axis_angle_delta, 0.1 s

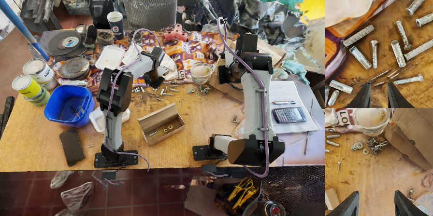R 250 -257 275, 47 0 -88, 0 -100 1, 37. L 369 28 67, 12 -10 -99, -68 -73 -1, 18. Camera -179 25 874, 45 -3 -89, -7 -100 0

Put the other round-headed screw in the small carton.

right position: 0.0 0.0 0.0; gripper: 3.8
left position: 1.7 -0.6 -0.6; rotation: -0.83 -0.52 0.18 3.3; gripper: 1.7
